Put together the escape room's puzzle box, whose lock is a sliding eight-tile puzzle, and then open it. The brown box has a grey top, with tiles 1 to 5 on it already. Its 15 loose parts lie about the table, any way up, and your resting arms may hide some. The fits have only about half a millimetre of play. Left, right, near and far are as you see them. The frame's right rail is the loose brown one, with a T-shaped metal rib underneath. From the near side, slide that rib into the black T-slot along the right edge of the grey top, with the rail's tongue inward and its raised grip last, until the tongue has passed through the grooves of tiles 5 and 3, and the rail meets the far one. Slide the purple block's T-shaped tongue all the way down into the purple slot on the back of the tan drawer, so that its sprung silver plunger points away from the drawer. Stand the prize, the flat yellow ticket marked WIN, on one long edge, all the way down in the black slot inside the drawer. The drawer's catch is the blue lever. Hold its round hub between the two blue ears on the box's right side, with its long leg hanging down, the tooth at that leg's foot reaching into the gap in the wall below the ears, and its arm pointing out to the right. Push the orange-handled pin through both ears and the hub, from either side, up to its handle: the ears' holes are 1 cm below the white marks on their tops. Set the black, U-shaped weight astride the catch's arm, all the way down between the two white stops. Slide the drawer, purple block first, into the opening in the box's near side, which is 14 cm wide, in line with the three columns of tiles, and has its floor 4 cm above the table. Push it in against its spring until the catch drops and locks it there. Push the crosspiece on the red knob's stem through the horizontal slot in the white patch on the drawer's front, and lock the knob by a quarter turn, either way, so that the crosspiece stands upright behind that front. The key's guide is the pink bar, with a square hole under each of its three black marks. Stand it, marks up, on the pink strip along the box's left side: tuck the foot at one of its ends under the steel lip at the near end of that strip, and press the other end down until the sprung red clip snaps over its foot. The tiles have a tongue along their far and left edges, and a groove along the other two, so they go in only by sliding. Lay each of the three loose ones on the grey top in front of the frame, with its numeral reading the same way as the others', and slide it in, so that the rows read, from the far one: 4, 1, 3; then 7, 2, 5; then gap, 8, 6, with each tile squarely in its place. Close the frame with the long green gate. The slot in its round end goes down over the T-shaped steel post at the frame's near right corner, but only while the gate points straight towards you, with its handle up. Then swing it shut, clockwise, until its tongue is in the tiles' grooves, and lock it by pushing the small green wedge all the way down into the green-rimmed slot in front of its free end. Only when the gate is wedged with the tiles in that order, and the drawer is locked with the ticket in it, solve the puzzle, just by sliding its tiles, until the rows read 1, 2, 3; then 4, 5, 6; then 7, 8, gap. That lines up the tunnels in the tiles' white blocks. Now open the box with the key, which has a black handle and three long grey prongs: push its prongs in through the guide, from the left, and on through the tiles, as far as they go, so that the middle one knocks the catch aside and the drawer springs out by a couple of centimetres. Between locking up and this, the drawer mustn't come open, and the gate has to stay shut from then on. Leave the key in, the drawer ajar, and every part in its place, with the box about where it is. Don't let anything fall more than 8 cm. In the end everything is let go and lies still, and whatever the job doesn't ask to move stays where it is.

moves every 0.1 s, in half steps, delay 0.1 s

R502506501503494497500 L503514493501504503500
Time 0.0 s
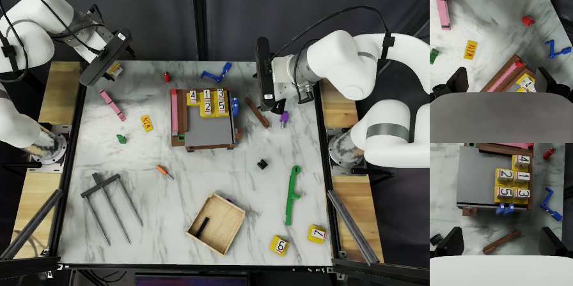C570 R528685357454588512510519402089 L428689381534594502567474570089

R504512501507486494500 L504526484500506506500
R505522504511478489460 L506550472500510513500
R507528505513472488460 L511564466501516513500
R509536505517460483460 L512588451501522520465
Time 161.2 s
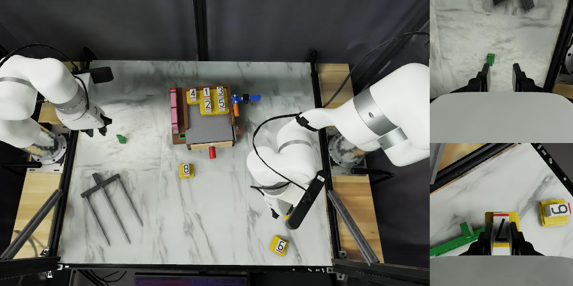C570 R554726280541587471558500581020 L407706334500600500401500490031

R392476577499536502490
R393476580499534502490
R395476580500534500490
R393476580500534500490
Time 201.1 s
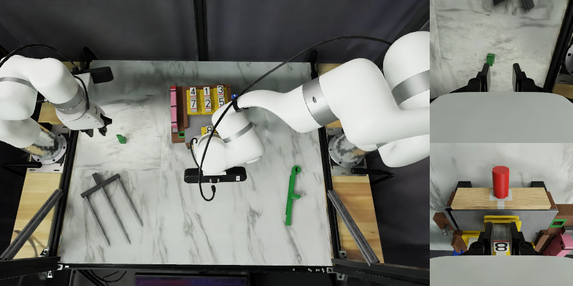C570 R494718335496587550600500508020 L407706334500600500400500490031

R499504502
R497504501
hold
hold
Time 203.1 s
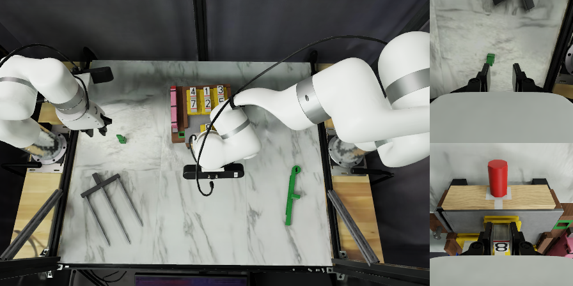C570 R493721339496587550600500508020 L407706334500600500400500490031

R503502531
R503502533
R501502537
R501502539
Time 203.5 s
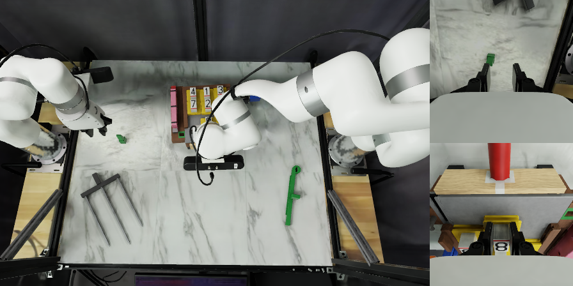C570 R493721345496587550600500508020 L407706334500600500400500490031

R500502528
R500502517
R501502509
R502502505
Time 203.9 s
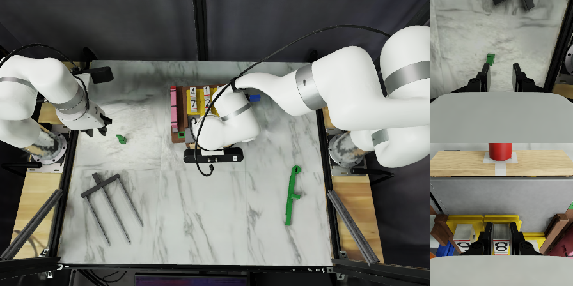C570 R492721350496587550600500508020 L407706334500600500400500490031

hold
hold
hold
R500500500500500500514 L503508503497502501500
R499498497500500500512 L505516508494504500500
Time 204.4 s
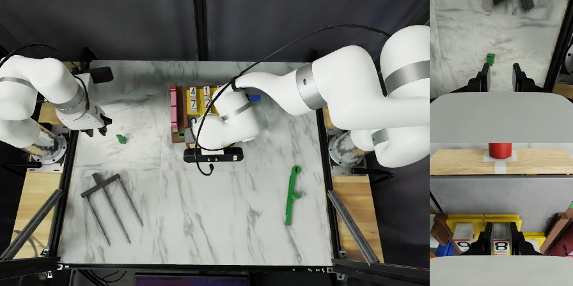C570 R492721351496587550600500508021 L407706334500600499400500491031

R500496496500500500508 L509526516489504500508
R500494496 L510534519487504501508
R500486489 L514550526482508502505
R500476483 L518560532478510502500
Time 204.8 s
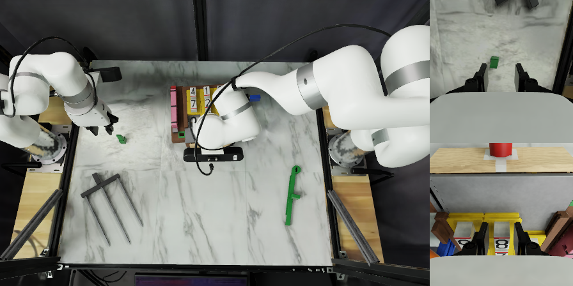C570 R493720350497587550600500507031 L410712337501600490400501496038

R508470460495508507500 L512558530480506503500
R519468443493516512500 L512550526482506502500
R543482420487530519500 L509540516487504501500
R562498403480542525500 L505536508493500502500
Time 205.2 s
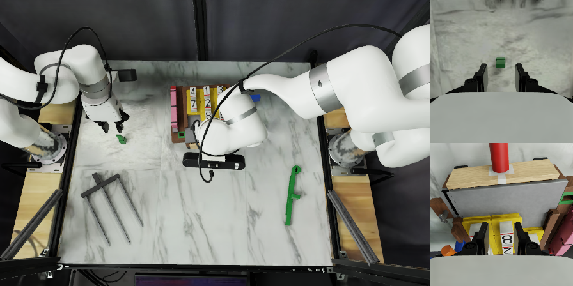C570 R495715344496588548600504500031 L413722343500597478400501503038

R574508404480546525500 L502526501
R579510410481548523500 L498522495
R583510416480548518500 L499512497
R585512421481548516500 L498504499
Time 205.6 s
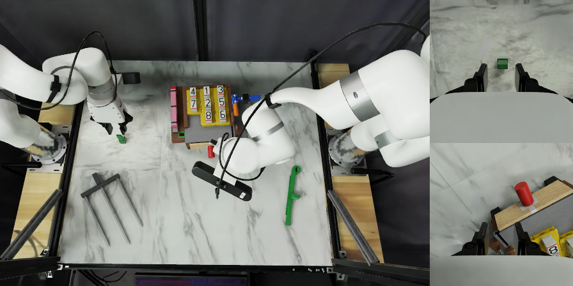C570 R511715322494594534588521457031 L414728343500597475400500503038

R587514426479550516500
R590516431480550514500
R591516440481552510500
R594518443482552508500
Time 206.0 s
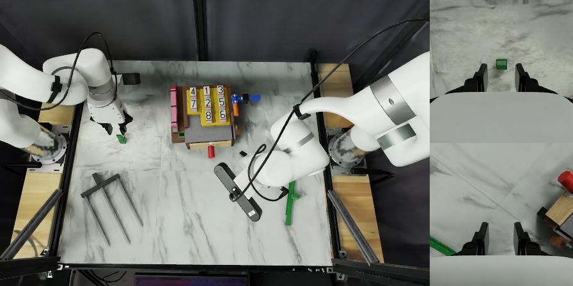C570 R526718308494597524564522427031 L414728343499597475400500503038

R593520451483552506500
R593522456482552504500
R591522461482554502500
R590524465485554501500
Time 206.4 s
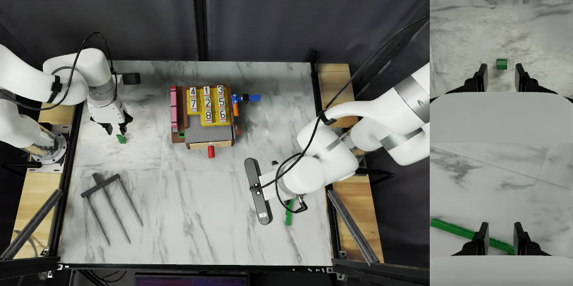C570 R545722297497599512527512404031 L414728343499597475400500503038

R580524474487548500500
R571522482488540498500
R549524488493528497500
R533526493496518499500
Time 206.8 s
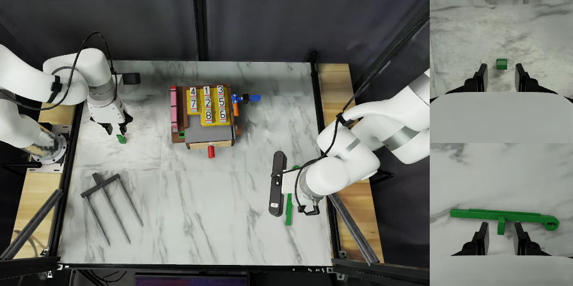C570 R562727291499600501486501401031 L414728343499597475400500503038

R518526498498508499500
R508524501
R504514501
R504506501
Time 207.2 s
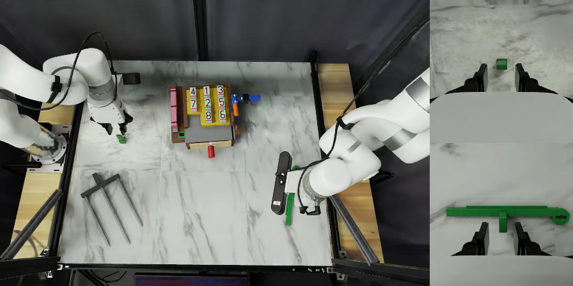C570 R565731290500600500481500402031 L414728343499597475400500503038

hold
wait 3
R501518498
R500534500
R505544504
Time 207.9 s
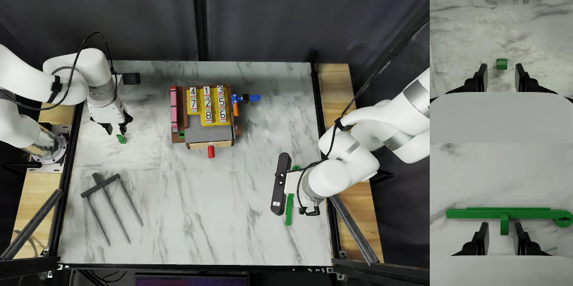C570 R565734290499600499481499402031 L414728343499597475400500503038

R505544504
R505534504
R505526504
R502514501501500498468
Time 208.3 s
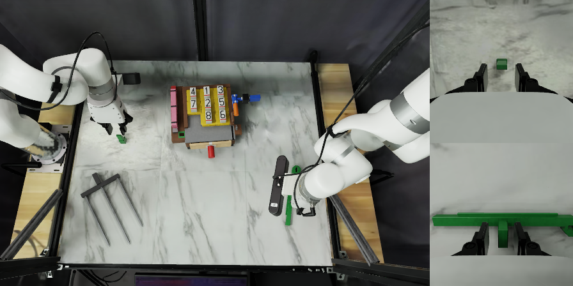C570 R565741290499600499481499402031 L414728343499597475400500503038

R504508501501500498468
R500502500500500500480
R500500500500500500489
R500500500500500500489
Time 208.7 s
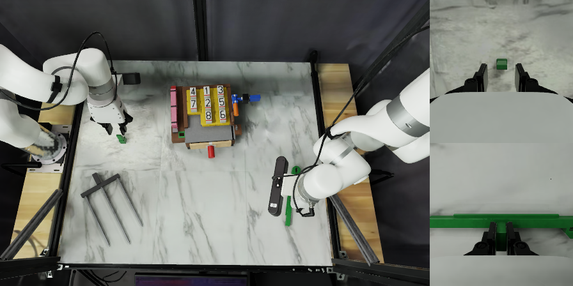C570 R565742290500600500481500402012 L414728343499597475400500503038

R500500500500500500489
R500484500
R498468499
R476448506499498502490
R457438518497494503490
R423436535495490502490
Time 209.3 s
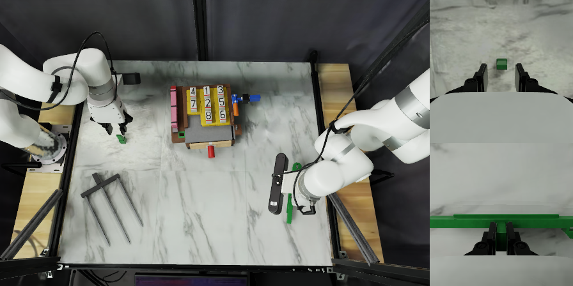C570 R565737292502600501482501402012 L414728343499597475400500503038

R400438550497488503490
R391438558497490503490
R392440560497488501490
R393440565497488501490
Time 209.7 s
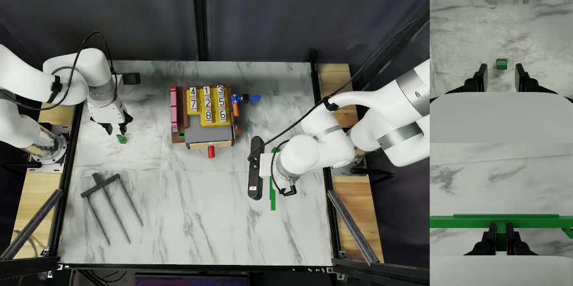C570 R545723303501600498495499400012 L414728343499597475400500503038

R393440569497488503490
R404446562497490503490
R416454554497492501490
R439476537499494502490
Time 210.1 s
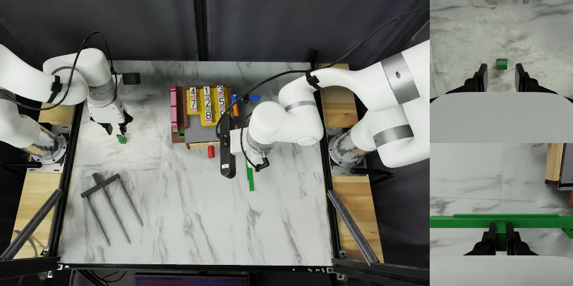C570 R526713316501600497505497400012 L414728343499597475400500503038

R455496524499496502490
R481512512
R492516504
R500514500
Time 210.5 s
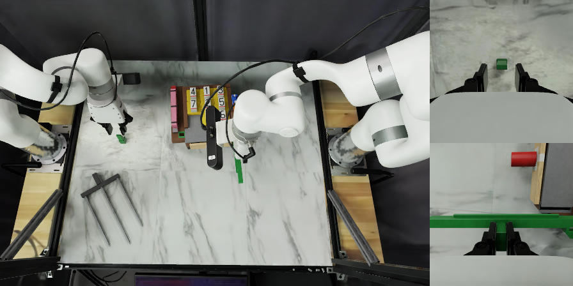C570 R518712320500600496508496400012 L414728343499597475400500503038

R500510500
R500508500
R500506500
hold
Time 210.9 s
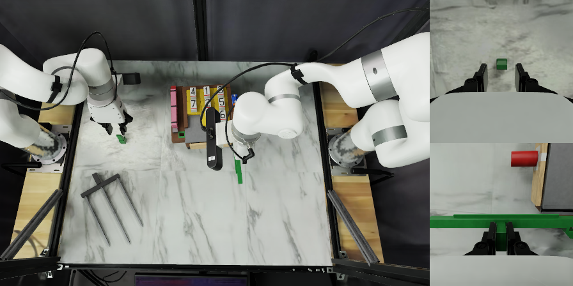C570 R518714321500600496508496400012 L414728343499597475400500503038

hold
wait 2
R500502500
R503504499
R504506500
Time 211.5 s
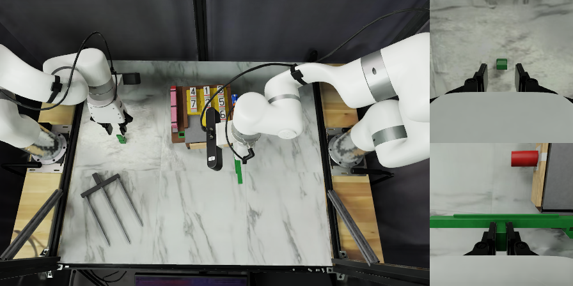C570 R518715321500600496508496400012 L414728343499597475400500503038

R503506499
R501506498
R501506498
R500504500
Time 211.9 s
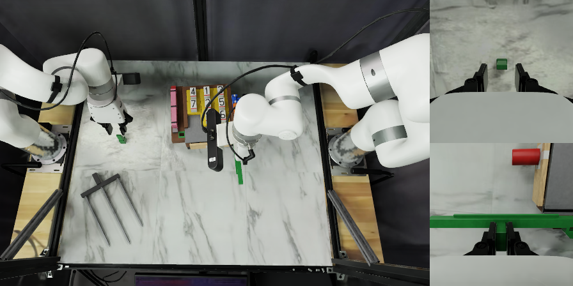C570 R519716320500600496508496400012 L414728343499597475400500503038

R496502500
R496502500
R494502500
R496502499
